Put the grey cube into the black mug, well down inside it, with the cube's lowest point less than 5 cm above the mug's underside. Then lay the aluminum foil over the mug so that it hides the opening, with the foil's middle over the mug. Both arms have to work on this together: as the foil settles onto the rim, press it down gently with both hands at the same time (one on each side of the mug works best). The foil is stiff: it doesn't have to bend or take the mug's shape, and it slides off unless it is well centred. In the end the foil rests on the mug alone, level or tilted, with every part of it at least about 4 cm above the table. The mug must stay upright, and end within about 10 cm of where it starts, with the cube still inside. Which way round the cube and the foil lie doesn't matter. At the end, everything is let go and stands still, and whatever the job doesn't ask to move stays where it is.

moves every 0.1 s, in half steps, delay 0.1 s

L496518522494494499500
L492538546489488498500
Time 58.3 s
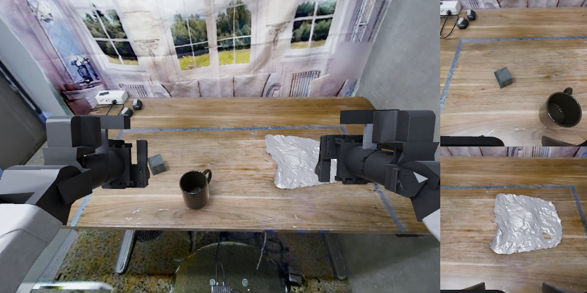C547 R567606324500565576600500500074 L444607324503566575600500496074

L491544554486486497500
L489558563483482497500
L485560563483478497500
L483556572485476496500
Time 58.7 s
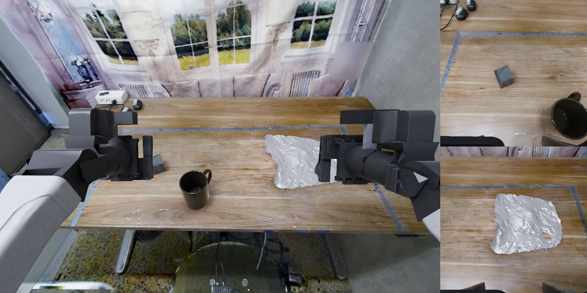C547 R567606324500565576600500500074 L444614331500572570600499501074

L482560574485476496500
L481562573483474497500
L482564570483474497500
L482564570482474495500
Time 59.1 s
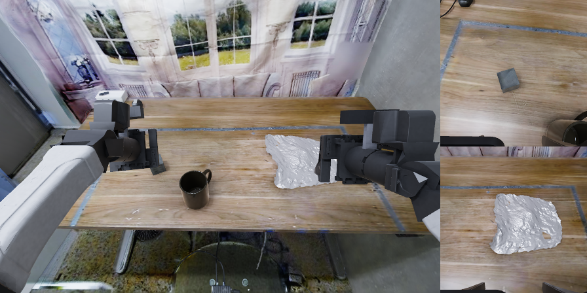C547 R567606325500565576600500500074 L442622343495577564599498511074

L480568567481474496500
L481570561478474496500
L481574554476474497500
L483574543473476496500
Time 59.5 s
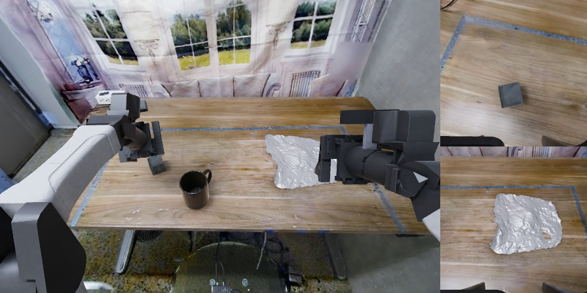C547 R567606325500565576600500500074 L440629357490580559597496522074

L485570532474478498500
L486564519474482498500
L488554503477486498500
L489548498480488499500
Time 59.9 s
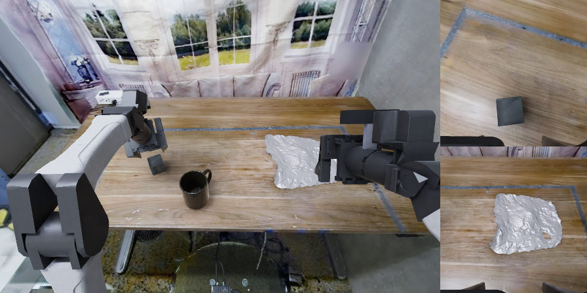C547 R567606325500565576600500500074 L439636366486584553595496530074

L489546495480488499500
L489546498480490499500
L489546498480490499500
L491548494480490499500
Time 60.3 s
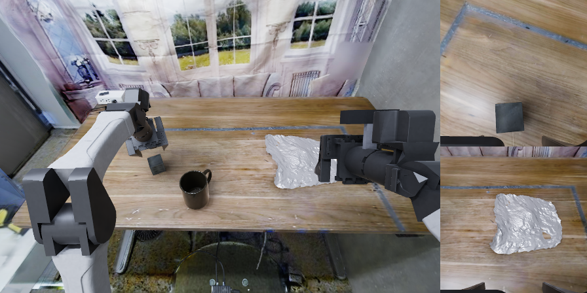C547 R567606325500565576600500500074 L438638369485585550594496534074

L492548491481492501500
L492546491481492501500
L492544491483492499500
L492540488484494501500
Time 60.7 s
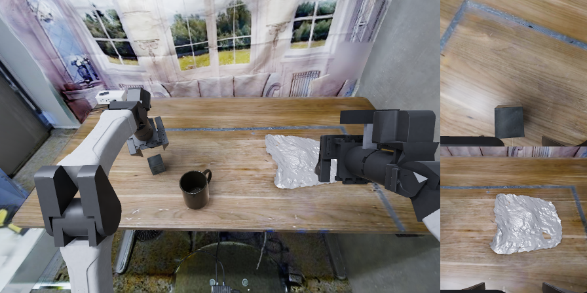C547 R567606325500565576600500500074 L438640371485587548593497536074

L493538483486494500500
L492536481486496500500
L493536483486496500500
L493534483487496502500
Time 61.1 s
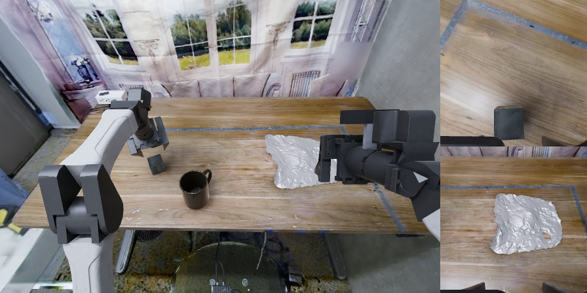C547 R567606325500565576600500500074 L438640371484587547593497537074

L493534483487496502500
L494532484488496501500
L495524489491498501500
L497512492
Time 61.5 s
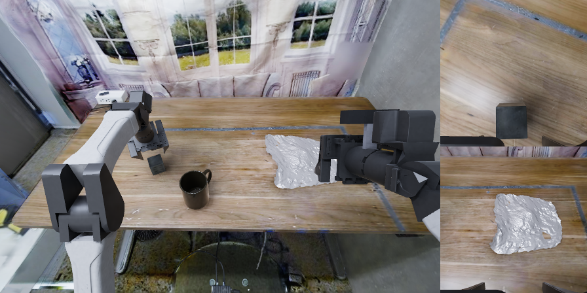C547 R567606325500565576600500500074 L437644370483589543592499538074

L499502498
hold
hold
hold
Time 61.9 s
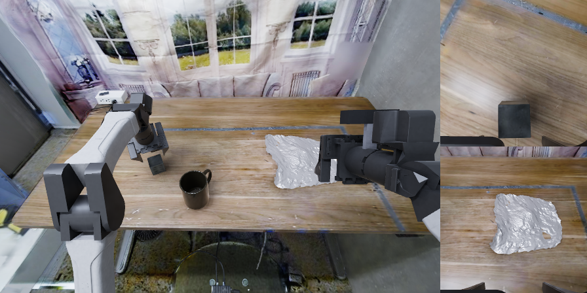C547 R567606325500565576600500500074 L437645369483590541592500539074

hold
L496516512502498499500
L491534523
L491544526502496499500
L489544527
L492534524506496498500
L493524526509498499500
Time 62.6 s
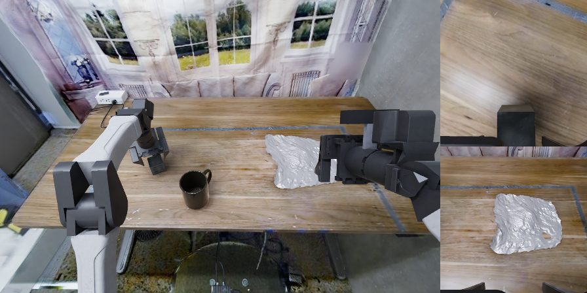C547 R567606325500565576600500500074 L435652370482591538592501540074

L497514524509498499490
L498514516504500499490
L500514507503500501494
L499510506503500501505
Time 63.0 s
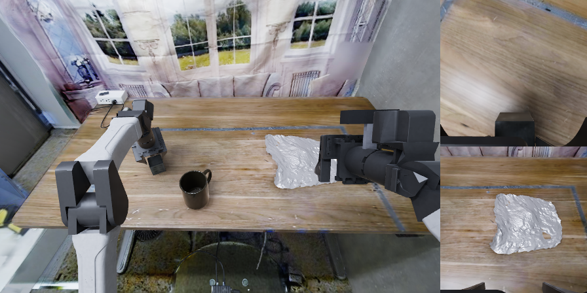C547 R567606325500565576600500500074 L435654373482590540591500541059

L500506507
L499504506
L499504503
L501502502502500499479
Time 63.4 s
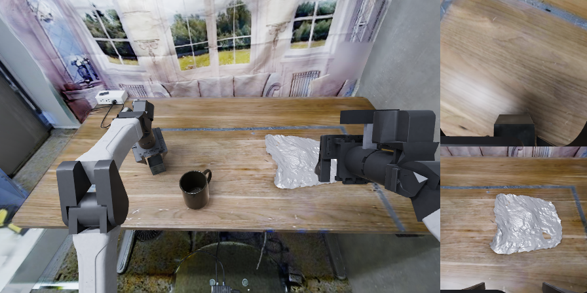C547 R567606325500565576600500500074 L435655373482590541591500541061

L500500500500500500479
L500496500502500499485
L500496500500500500492
L500496500500500500492
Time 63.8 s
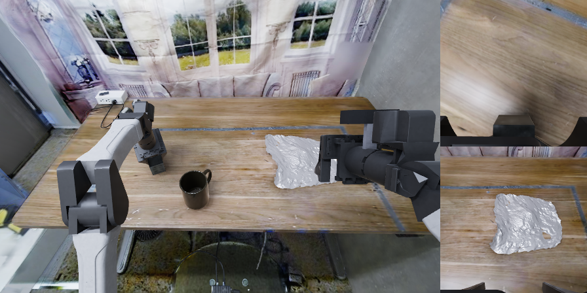C547 R567606325500565576600500500074 L435655373482590541591500541049

L500496500500500500492
hold
L500496500
R494516516497498488500
R485530532493498476500
R480548549490498463492 L503466498
R481560558488498453492 L504436495
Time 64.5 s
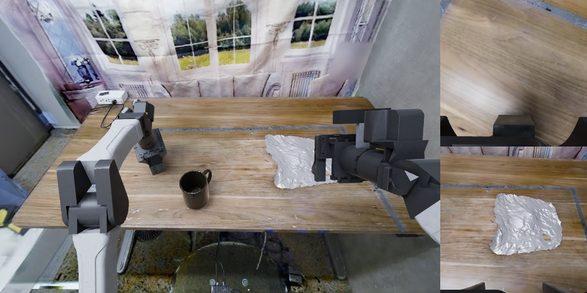C547 R564608327502566575600495502071 L435655373482590541591500541049

R500546543492502462500 L505436497
R506536542493504461496 L516430487
R506528544497502459494 L528436469
R501528545496502462500 L528438462
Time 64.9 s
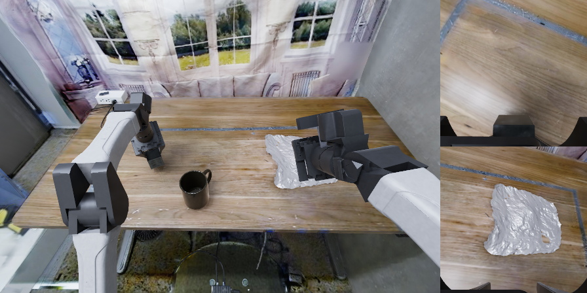C547 R561616333512569571597478505059 L435647374482589542591499541049

R493538543494500463496 L543420459
R498540540492500462494 L556404458
R499536542493500461500 L561394454507500500490
R496538544492500460496 L562396449507500500490
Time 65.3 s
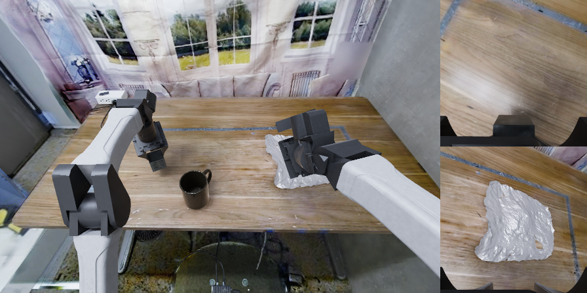C547 R559621340523568569592462508056 L440641368482591538591501541049

R494540545492500460494 L559410444
R495540542492500460500 L553426443
R492544546492498455500 L554442437497508499490
R491550552490498449494 L559448434497516499490
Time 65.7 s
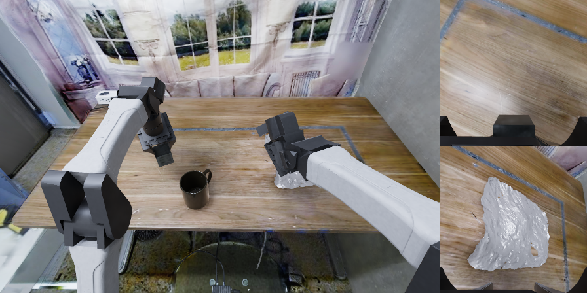C547 R556627347534566567584446511053 L450629363483589541592499540048

R487554557488498446491 L559460434500530500490
R487560559487498444494 L560468438503540501490
R489562555487498444500 L559474448504546499490
R491562554489498445500 L559476466508548497490
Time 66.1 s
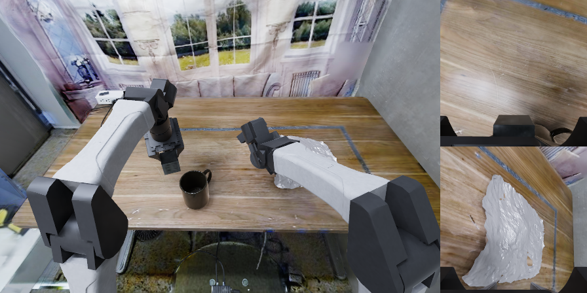C547 R552636356547560564569429516044 L458626352487591539596502529048

R495548539492498455500 L548478482509540496490
R493550541491498458500 L545480484509540496490
R491548540492498460500 L544480483509538496490
R487552545493498461500 L544478480509538496490
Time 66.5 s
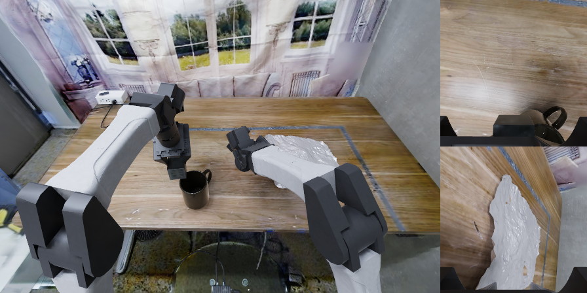C547 R550645364557552563552417521044 L464627347494591540599501511048

R492548527492498470500 L538476484509530496490
R495544518491500472500 L538474484511530495490
R497536517491500475500 L535476484509528496490
R494534521494500477500 L534478482509528496490
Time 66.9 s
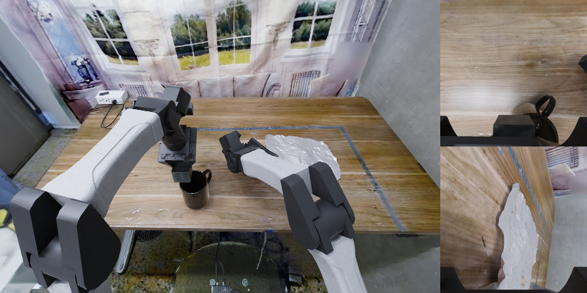C547 R548651370563546563541412523044 L468627344500591541600501498048

R494538513491500479500 L533478485509528496490
R496540505489500481500 L530480487509524496490
R499534498492500484500 L522480493508518497490
R502526492491500487500 L522478493508518497490
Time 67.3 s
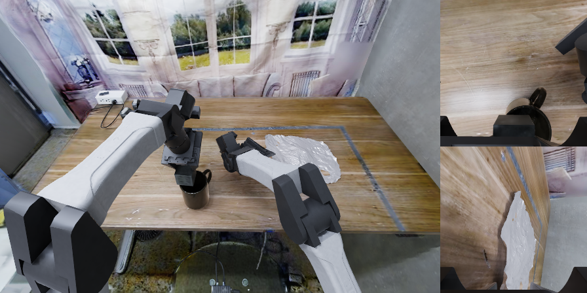C547 R546653374565542563536410523044 L472626342504591541599501489048

R503522491492500488500 L522480490508518497490
R502522492492500491500 L525480488508520497490
R502524492493500493500 L526480485508520497490
R502524492493500493500 L524478489509518496490
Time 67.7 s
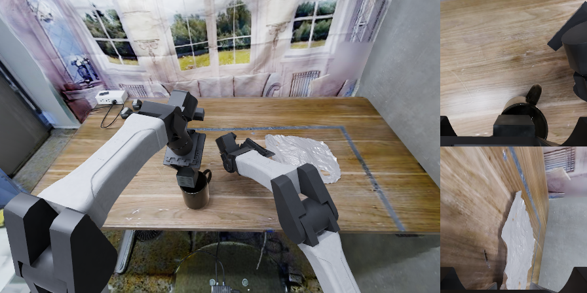C547 R547653374566541562534409524044 L473627340506591540599501483048

R500522493493500493500 L519478492508514494490
R500518493494500494500 L514478496508510494490
R501510494 L512478499507508496490
L511480498508508497490
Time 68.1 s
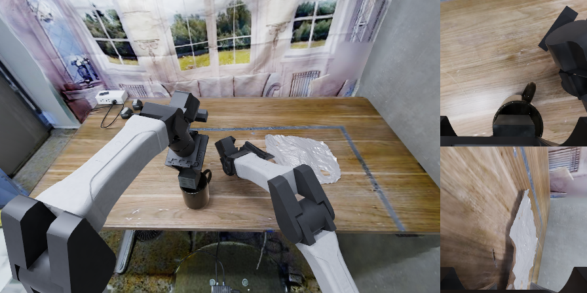C547 R546657373567541561532409526044 L475626339508591540598501479048

R502494499 L511480498508508497490
R502494499 L509480499508506497490
R502496499 L507486500505504497490
R500496500 L506496501
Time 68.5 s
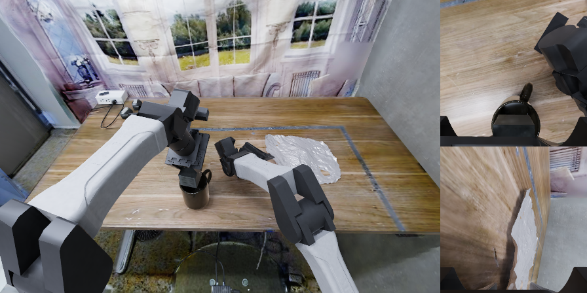C547 R546657373568541561531409527044 L476624339510590543597500477048

R501496502 L500504500
R501496502 L500506500
R501496502 L499508498
R499494503 L499506498
R501496502 L499506498
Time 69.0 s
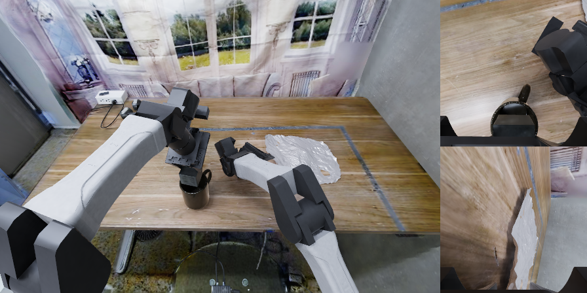C547 R547657373568541561531409527044 L476623339511589544597500476048

R499496503
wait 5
R504502502 L502508503
R509504506 L502514506
R507506507 L502516506
R509510511 L502520506
R513512513 L503524505
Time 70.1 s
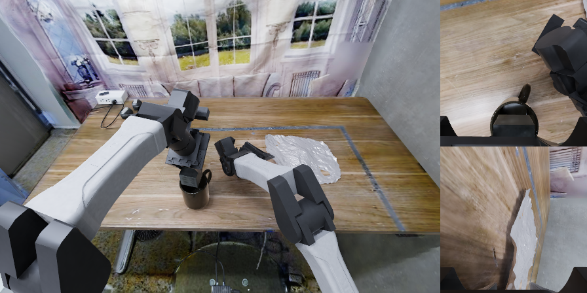C547 R546656373568541561530409527044 L476624339511589544597500476048

R513514513 L503522505
R516516513 L502522506
R514520514501498502500 L503520508
R512522514 L503518508
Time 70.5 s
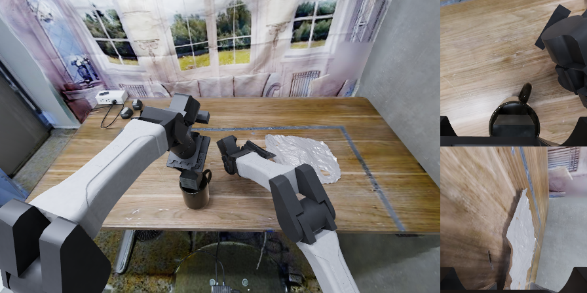C547 R548656374568540561530408526044 L476627339511590543597500476048

R513524513 L502520506
R515526512 L502520506
R514528510 L502518506
R515530512494496502500 L503516508
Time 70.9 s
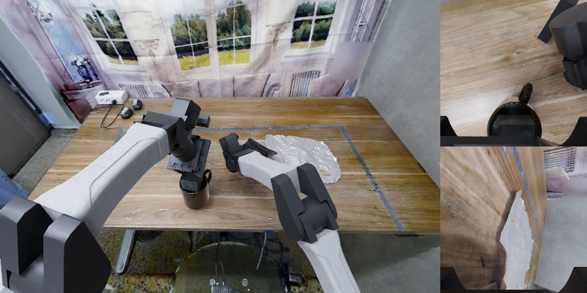C547 R550655376568539562531408524044 L476630339511590542597500476048

R515530512494496502500 L503516508
R512530511496496501500 L502516506
R513530513 L503516505
R514532514 L503516505
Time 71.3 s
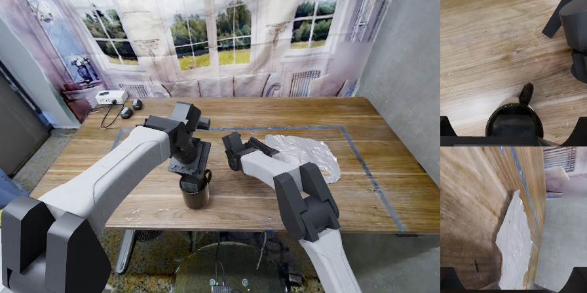C547 R552654378568539562530408524044 L476633339511590542597500476048

R513532513495496503500 L503514508
R513534513495498503500 L502514506
R514532514 L503514508
R510530515 L502514506
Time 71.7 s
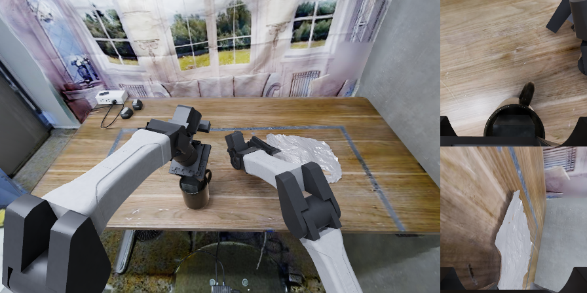C547 R554655379568539562530408524044 L476635339511590542597500476048

R508530512 L502516506
R503528508 L503518505
R502528506 L502516506
R501530504 L502516506
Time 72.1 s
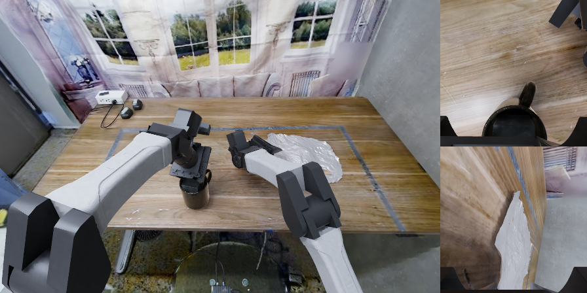C547 R555655380568539562531408525044 L476638339511590542597500476048

R501530504 L502516506
R502526503 L503514508
R502518503 L503516505
R501506502 L502518506
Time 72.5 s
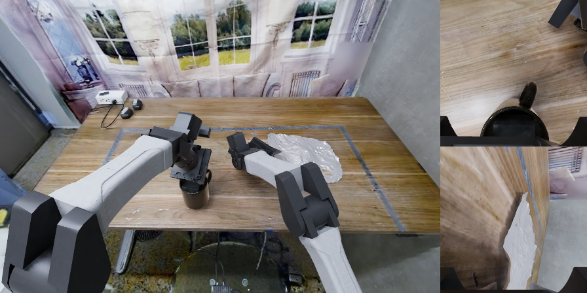C547 R555658380567541562531409527044 L476640339511590543597500476048

L503520505
L502520506
L502520506
L502520506
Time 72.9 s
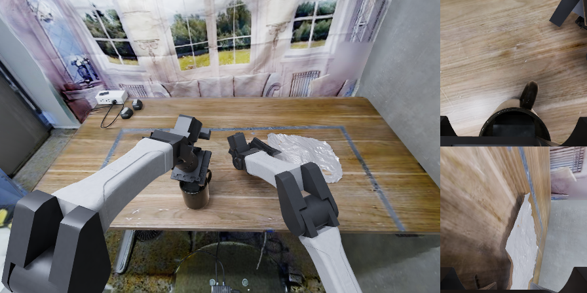C547 R555659381567541562531409527044 L476642339511590543597500476048

L503516505
L502512506
L502510506
L502510503
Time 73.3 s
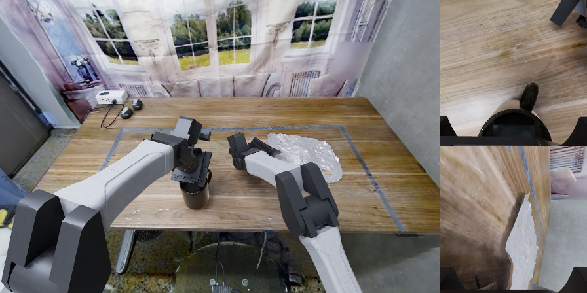C547 R555659381567541562531409526044 L476643339511589544597500476048

L501510502
L501510502
L501510502
L501508502
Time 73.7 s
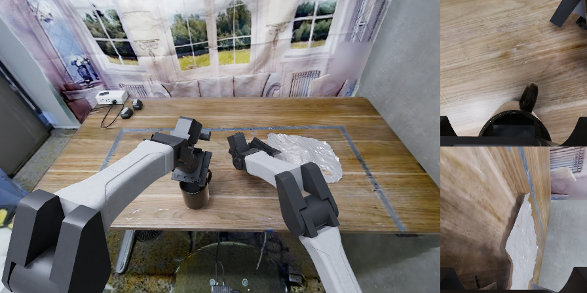C547 R555659381567541562531409526044 L476643340511589544597500476048

L500506500
hold
hold
hold
